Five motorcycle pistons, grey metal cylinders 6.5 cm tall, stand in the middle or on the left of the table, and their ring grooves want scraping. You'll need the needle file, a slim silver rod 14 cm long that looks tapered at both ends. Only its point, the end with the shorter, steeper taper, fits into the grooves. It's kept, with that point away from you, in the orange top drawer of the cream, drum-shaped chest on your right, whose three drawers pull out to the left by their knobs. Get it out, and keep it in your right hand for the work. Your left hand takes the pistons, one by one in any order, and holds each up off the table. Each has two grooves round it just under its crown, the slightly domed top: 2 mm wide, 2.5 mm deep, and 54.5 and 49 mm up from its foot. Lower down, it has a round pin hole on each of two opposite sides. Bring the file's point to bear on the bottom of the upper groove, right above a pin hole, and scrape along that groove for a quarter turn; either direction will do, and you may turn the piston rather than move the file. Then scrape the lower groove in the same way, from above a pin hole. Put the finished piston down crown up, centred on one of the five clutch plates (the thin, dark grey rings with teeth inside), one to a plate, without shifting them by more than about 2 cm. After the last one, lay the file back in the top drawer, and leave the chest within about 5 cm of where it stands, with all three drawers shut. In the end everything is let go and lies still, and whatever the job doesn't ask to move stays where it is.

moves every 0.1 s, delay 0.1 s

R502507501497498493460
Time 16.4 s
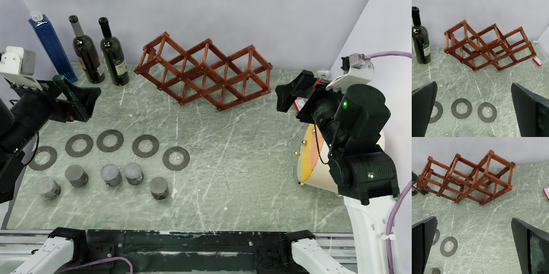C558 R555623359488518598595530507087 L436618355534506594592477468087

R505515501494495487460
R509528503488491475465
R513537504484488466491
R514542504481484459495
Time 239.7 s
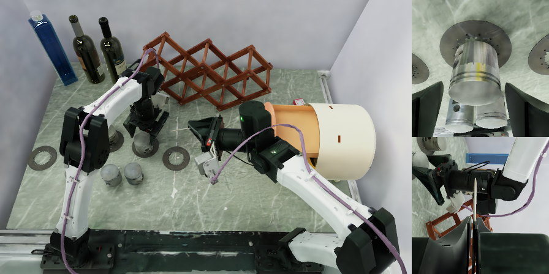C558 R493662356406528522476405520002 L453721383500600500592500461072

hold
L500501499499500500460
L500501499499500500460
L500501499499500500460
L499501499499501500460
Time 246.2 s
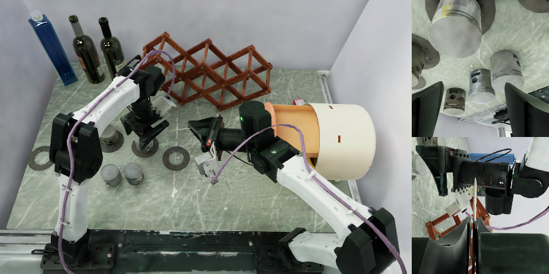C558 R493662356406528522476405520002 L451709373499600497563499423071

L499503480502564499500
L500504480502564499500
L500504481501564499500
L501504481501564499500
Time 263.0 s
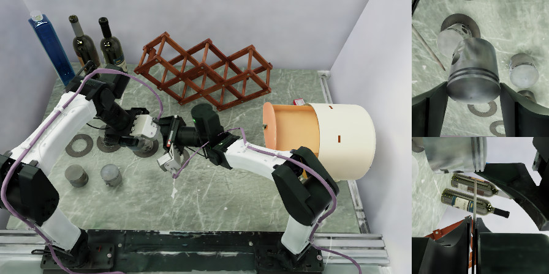C558 R466683372407529522470405495002 L449690366536593508478517404058

R500498501 L500499498
R499498501 L500499498
L500500498
L500501498
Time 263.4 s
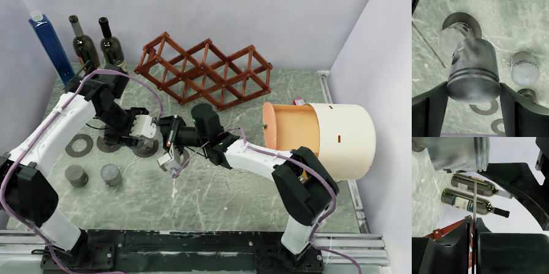C558 R466683373407528522470405495002 L449689366536593509478518404058

L500502498
L500502498
L500502498
L500502498
L500502498
L501501501502507500490
L502500503505515501490
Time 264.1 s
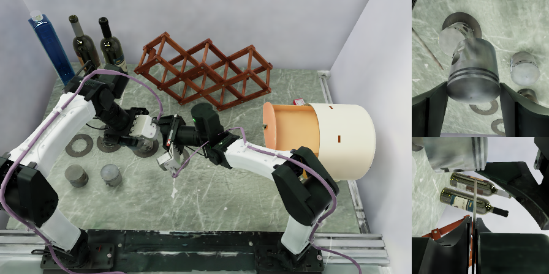C558 R466683373407528522470405494002 L449689366535593509477518404058

L503499506508522502490
L504498507509526502490
L504498507510527502490
L505498507510526502490
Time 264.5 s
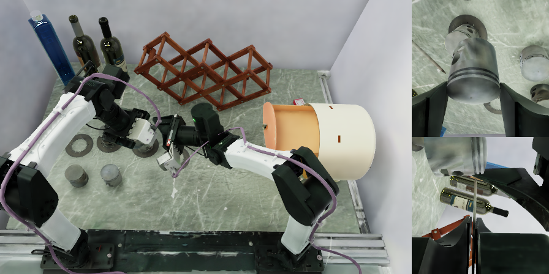C558 R466683373407528522470405494002 L450689367535593509460523411058

L504498505508521502490
L503499504506516501490
L503499503504512500490
L503499502503509500490
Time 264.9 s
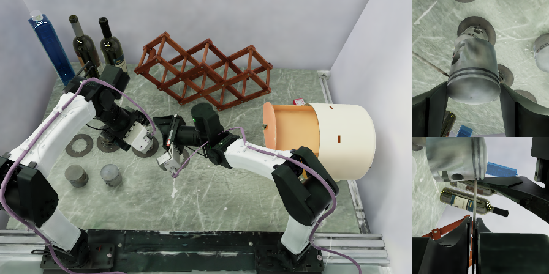C558 R466683373407528522470405494002 L450689368535593508444528422058

L502499501501503500490
L501500500500499499490
hold
hold
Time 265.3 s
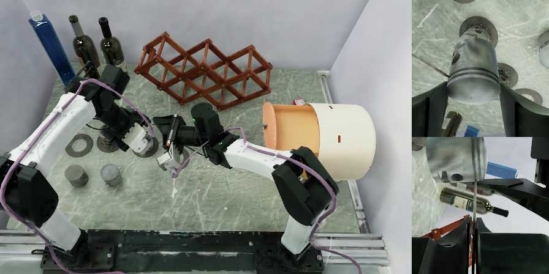C558 R466683373407528522470405494002 L450689368535593508441529425058

hold
hold
hold
hold
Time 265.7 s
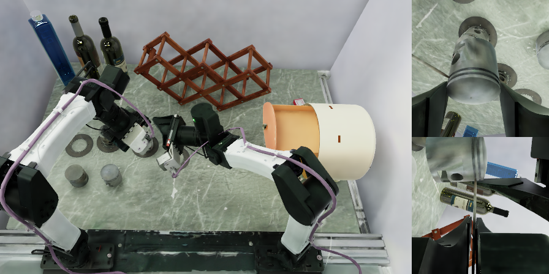C558 R466683373407528522470405494002 L450689368535593508441529424058

hold
hold
hold
hold
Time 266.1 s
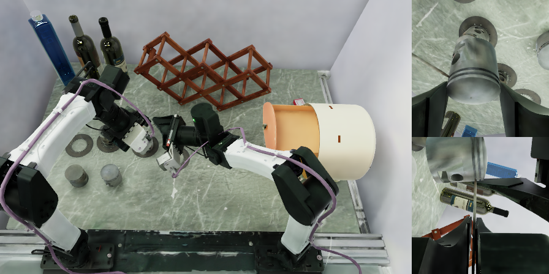C558 R466683373407528522470405494002 L450689368535593509442529424058

hold
L501499500499498499490
L501498500498496499490
L501498501495489498490
L501498502493482498490
L501498503489473497490
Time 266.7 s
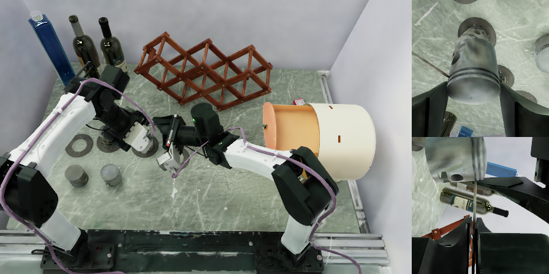C558 R466683373407528522470405494002 L450689368536593508447528420058

L502500504486466497490
R501503499 L501503505483461497490
R502505499 L501505505482458497490
R501505498 L500503504481457497490
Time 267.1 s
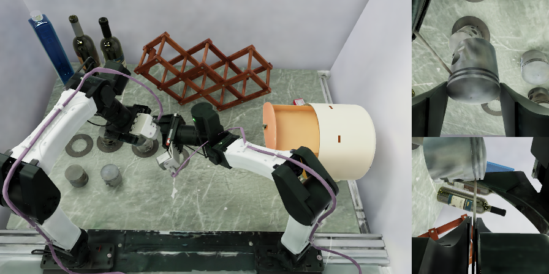C558 R466682373406527523471405493002 L451688368537592510474520406058

R501505498 L499501504481456496490
R501504498 L499500504481455496490
R501504498 L499501504482455496490
R501504498 L499503506482455496490
